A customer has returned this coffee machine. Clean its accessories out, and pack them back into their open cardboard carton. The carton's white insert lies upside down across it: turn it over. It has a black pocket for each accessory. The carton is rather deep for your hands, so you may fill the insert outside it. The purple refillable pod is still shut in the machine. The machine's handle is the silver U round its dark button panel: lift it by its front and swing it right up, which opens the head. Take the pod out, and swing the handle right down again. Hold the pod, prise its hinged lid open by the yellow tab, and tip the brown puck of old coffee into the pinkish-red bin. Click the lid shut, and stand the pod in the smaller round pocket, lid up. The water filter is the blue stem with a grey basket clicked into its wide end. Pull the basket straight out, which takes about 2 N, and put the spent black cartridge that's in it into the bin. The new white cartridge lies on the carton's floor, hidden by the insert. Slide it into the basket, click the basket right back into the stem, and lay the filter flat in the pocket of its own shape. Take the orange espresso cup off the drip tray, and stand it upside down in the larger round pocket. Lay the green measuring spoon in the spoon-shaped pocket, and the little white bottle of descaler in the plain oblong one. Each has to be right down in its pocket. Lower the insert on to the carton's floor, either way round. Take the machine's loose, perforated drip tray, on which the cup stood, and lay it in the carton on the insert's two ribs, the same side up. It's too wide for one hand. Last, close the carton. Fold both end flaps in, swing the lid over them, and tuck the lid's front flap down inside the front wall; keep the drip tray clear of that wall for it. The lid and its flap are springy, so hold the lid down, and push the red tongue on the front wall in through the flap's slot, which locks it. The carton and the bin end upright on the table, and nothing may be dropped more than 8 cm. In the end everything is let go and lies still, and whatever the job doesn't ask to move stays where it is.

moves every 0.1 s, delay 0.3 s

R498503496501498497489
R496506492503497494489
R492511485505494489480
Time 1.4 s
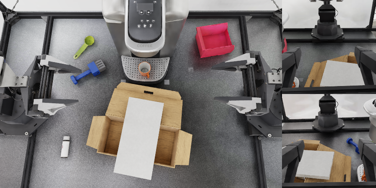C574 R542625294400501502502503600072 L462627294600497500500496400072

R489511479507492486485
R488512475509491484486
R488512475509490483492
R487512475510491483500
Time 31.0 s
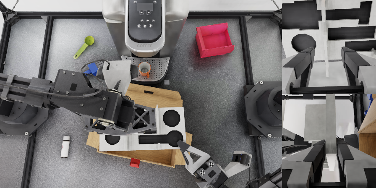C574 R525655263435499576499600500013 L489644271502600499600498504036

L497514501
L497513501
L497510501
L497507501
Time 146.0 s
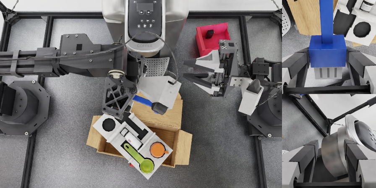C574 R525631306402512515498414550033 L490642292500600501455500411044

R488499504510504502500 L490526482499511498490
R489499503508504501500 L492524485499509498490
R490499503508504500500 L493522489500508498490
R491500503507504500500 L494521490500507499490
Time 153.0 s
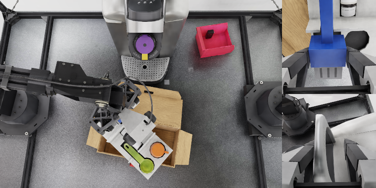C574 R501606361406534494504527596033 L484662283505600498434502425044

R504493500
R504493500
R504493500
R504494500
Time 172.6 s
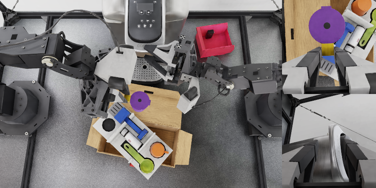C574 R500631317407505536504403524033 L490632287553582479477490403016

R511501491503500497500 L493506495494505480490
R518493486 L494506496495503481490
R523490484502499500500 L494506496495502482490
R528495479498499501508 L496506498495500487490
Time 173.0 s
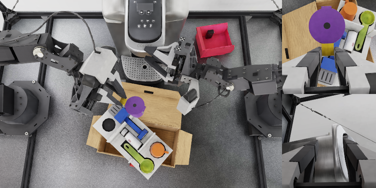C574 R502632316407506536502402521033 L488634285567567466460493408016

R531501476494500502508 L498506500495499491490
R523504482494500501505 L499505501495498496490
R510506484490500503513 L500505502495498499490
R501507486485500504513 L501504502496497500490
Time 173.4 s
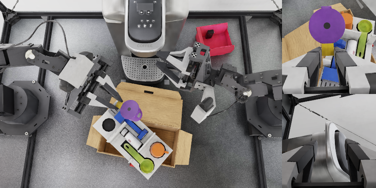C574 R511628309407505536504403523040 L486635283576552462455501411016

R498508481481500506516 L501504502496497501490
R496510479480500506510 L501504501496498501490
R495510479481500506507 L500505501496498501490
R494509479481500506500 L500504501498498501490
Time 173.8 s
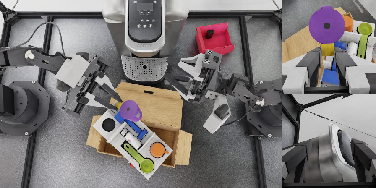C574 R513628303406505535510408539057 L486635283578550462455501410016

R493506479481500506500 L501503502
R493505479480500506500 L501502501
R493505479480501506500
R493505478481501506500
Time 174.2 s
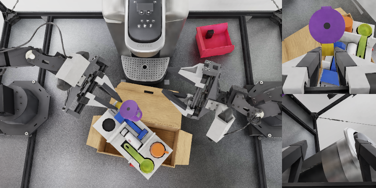C574 R513631295406506533517422560064 L486635283578550462457499410016

R493505478481501506500
R493504478481501507500
R493504478481502507500
R492505478481502506500
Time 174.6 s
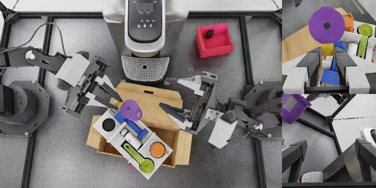C574 R511632288406507533523441578064 L486636284578550462457499410016

R492505478481503506500
R492505479482503506500
R494503486489502504500
R493502489490503504500
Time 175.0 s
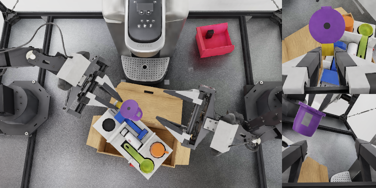C574 R509633281406508534530465589064 L486636284578550462457498410016

R491502491489504505500
R491503491489504505500
R491502492491503504500
R490501494491504504500
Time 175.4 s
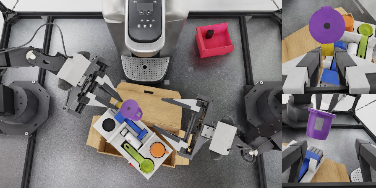C574 R508634277408509537535482592064 L486636284578550462457498410016

R490502495491504504500
R491502496492503504500
R493502496494503503500
R495501496497502502500
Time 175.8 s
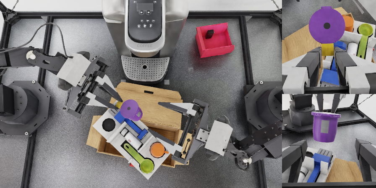C574 R505634276409510541541496591064 L486636284578550462457498410016

R496500496
R497499497
R497499497
R498500498
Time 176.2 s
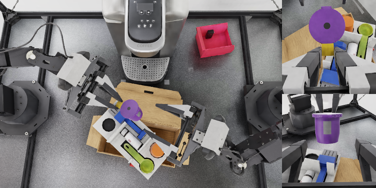C574 R504635275410510543544502590064 L486636284578550462457498410016

R498500498
R498499498
R498499498
hold
hold
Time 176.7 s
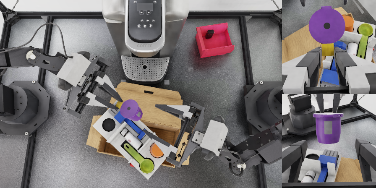C574 R503635275410510543544502590064 L486636284578550462457498410016

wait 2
R494501503
R487502506
R481503511500500499500
R477503516
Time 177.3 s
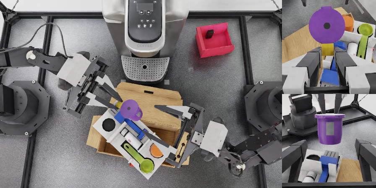C574 R503635274410509543543502590064 L486636284578550462457498410016

R480503515
R483502513
R485500510
R486499509
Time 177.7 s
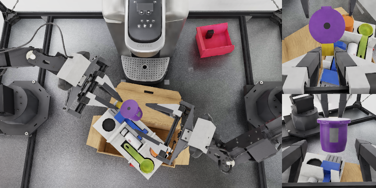C574 R496636277410510542543501591064 L486636284578550462457498410016

R491499509
R496499507
R499499506
R499499505
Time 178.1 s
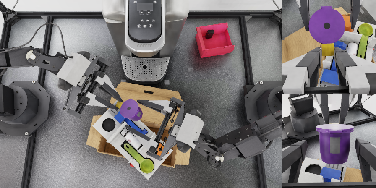C574 R491636279410510542542501591064 L486636284578550462457498410016

R499499505
R499499505
R499499504499500500466
R500499502499500500466
R501499501500500500479
R500497500500500501490
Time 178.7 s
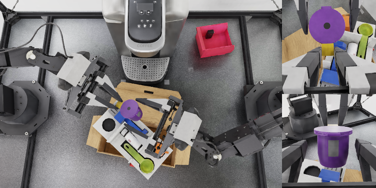C574 R491636280410510542543501590051 L486636284578550462457498410016

R500497500500500501490
R501498500500500500490
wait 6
R500501500 L499495501501500502490
R500501500 L497489502502500503490
L497480501503500506490
L498471500503500507490
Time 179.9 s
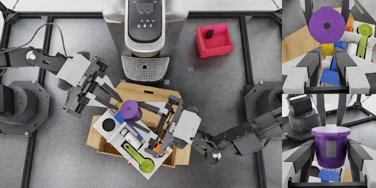C574 R491636280410511542543502590040 L486636283578551462457498410016

R501504499 L503465498504500507490
R501508500 L507462496505501508490
R501512499 L514462492505501507490
R500513500 L518462490505500505490
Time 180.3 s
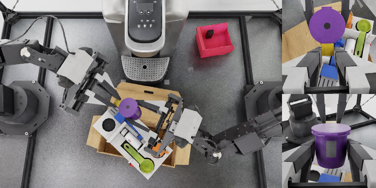C574 R491633280410508543543503590040 L485630284572560465458497409016

R498516502500500496490 L517467492504500501490
R497517504501500496490 L520469492503500499490
R496518505501500496490 L522472492503500498490
R496515504501500496490 L521478492502501499490
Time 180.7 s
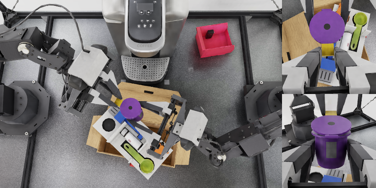C574 R492631279410507542543505590041 L487624282561572468458495409016

R496511504502500497490 L517483493502501500490
R496510505502500498490 L513488495
R496508505 L511491495502500499490
R496506505 L510493495502500500490
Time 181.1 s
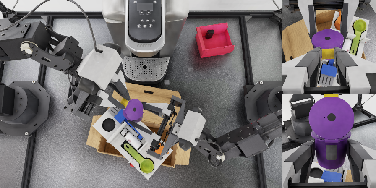C574 R492634279410509542543505590040 L493618280560574469458496409016

R497506504 L511494495
R497506504 L511494495502500500490
R497505504 L511494496502501501490
R496504504 L508495497
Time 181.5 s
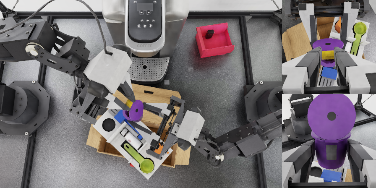C574 R492635279410510542543504590040 L496617279558576471458497409016

R497504504 L505496498
R497504504 L504497499
R498503502 L503497498
R499502501 L502496498
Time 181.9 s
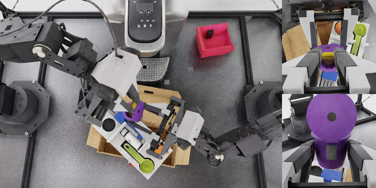C574 R492636279410510542543504590040 L498616278557577471458497409016

L502496498
L501497498
L501497498
R500502499 L501497499
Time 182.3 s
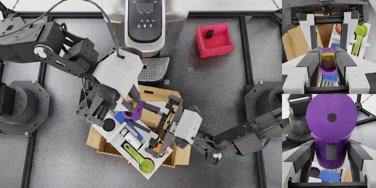C574 R491636280410509542543503590040 L498616278557577471458498409016

R500502500 L501498499
L500498499
L500498500
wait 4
L499499500500500500525
L499498500500500499525
L499500501500499500518
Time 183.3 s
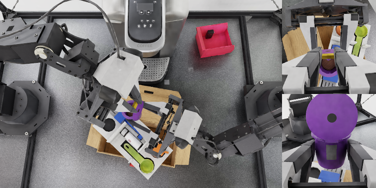C574 R491636280410509542543502590040 L499616278557577471458498409016

R501498499 L498502501
R500498500 L497503501
R500498500 L497503501
R500498500 L498502500
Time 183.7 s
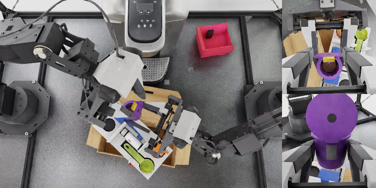C574 R491637280410510542543502590040 L499615278559576471458498409040

R500498500 L498503500
R500498500 L499503500
R500498499 L499502500
R500498500 L499502501
R500498500
hold
L497495502
L493490504
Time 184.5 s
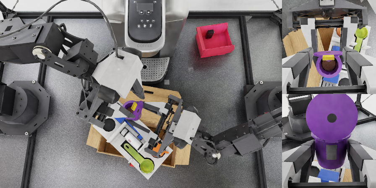C574 R491637280410510542543502590040 L499615278558576472458498409040

R510498496 L489485506
R520497491 L487479508
R528501500495502501490 L490479509
R531508511490503501490 L493482508
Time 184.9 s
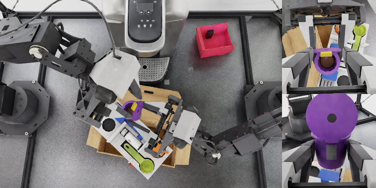C574 R491637280410510543543501590040 L496614278557577471457498410040

R527510518489504501490 L497487506
R525512524489505502490 L499490505
R524515530488507502490 L501493503
R522515532488507502490 L502494503
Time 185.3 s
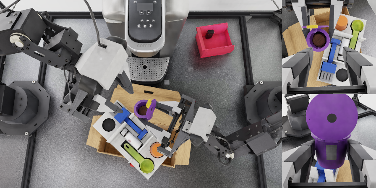C574 R501638282411512544545511589040 L492610279557577471458498409040

R522515533488508502490 L502495503
R523516533488508503490 L502495503
R521516529489507502490 L502496502
R521517529489508502490 L502498501
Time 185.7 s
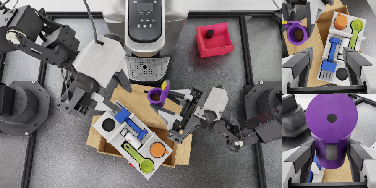C574 R509642293414516549552526582040 L492609280557577471458498409040

R522517530488509503490
R519516527490508502490
R520517528490509502490
R522518530489510503490
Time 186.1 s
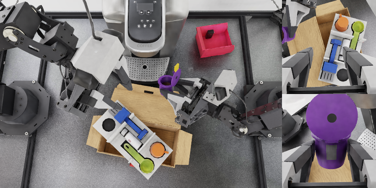C574 R516646303419520554557542571040 L493607280558576472458498409040

R519516525491509502490
R520516526491510502490
R522518528490511503490
R518516524492509502490
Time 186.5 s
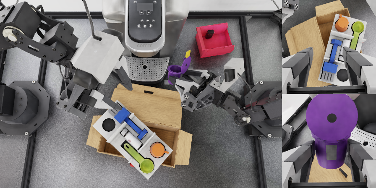C574 R523650313424523561562554557040 L493607280558576472458498409040

R519517526491510502490 L500502500
R521517528490512504490
R517515523493510502490
R518516523493511502490
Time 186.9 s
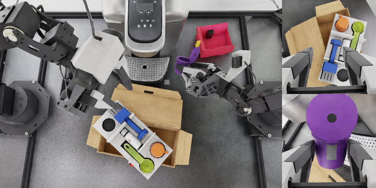C574 R529654322430527566564564542040 L493608280558576472458498409040

R521518526491513504490
R517516521493510502490
R519516523493511502490
R521519526491513503490
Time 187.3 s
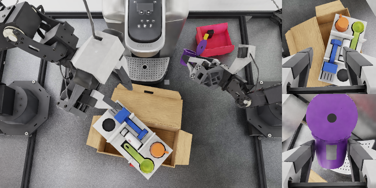C574 R535657331438530573564573525040 L493608280558576472458498409040

R525521532490517505490
R526522533491519505490
R525522531491518505490
R526522530491518504490
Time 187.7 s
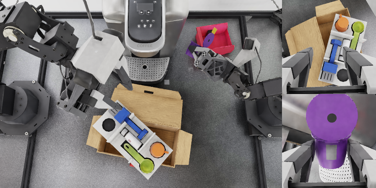C574 R542661340448533579559580506040 L493608280558576472458498409040

R526522530491518505490
R525521530492518506490
R523520529493518506490
R520518526494516505490
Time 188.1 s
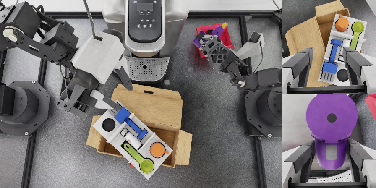C574 R551666351463538585549586484040 L493608280558576472458498409040

R513513519495512503490
R510512515496509503490
R508513512497508502490
R508513512497507502490
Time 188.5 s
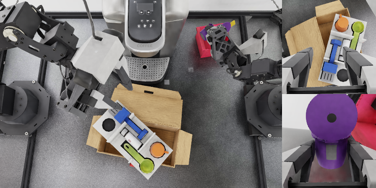C574 R558671361477541588536588468040 L493608280558576472458498409040

R506510508498505500490
R504511505499503499490
R501512503
R500512502
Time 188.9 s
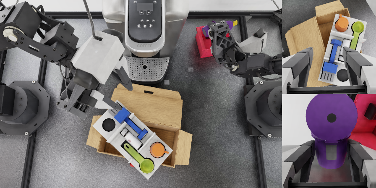C574 R561673364482543588529588463040 L493608280558576472458498409040

R501513501
R502512501
R502511501
R503509501496508513490
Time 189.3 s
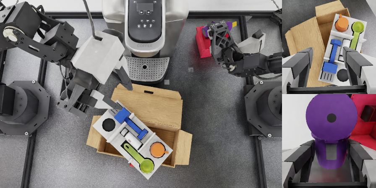C574 R561676365482543588528588462040 L493608280558576472458498409040

R504507500493515528490
R503506500492519536490
R503506500492520537490
R503505500492520538490
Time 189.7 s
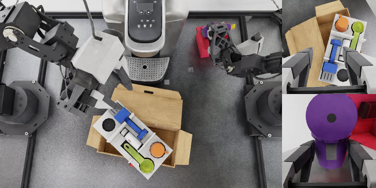C574 R561678365482543588507590457040 L493608280558576472458498409040

R503505500492520538490
R503505500495512523490
R503505500498505507490
R503505500
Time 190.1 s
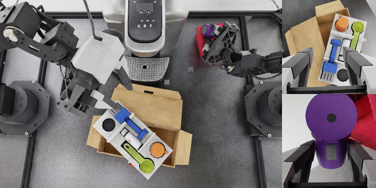C574 R561678365483543588450574454040 L493608280558576471458498409040

R504505500
R503505500
R503505500
R503504500
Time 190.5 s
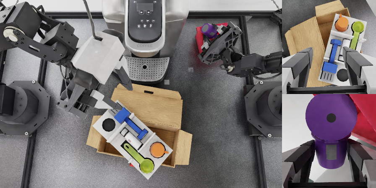C574 R561678365482543589443569455040 L493608280558576472458498409040

R502503500
R502502500
R501502500
hold
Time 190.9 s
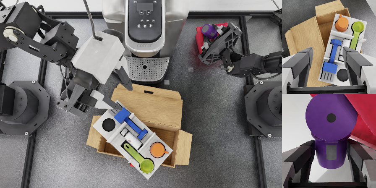C574 R562679365484544589443569455040 L493608280558576472458498409040

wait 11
R500500499502492485490
R500499500505485470490
R500500500507481462490
R500499500507481460490
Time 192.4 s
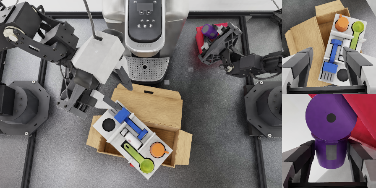C574 R562679365484544588450574454041 L493608280558576472458498409040

R501500500507481460490
R501501500507481460490
R500490499504488475490
R500479499502495490490
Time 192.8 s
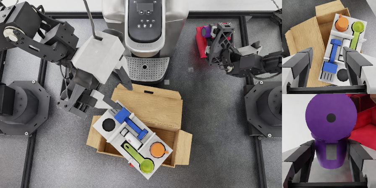C574 R562679365484544588505590456041 L493608280558576472458498409040

R493473490502493497490
R484472483503489497490
R477477474505484494490
R475483470505481493490
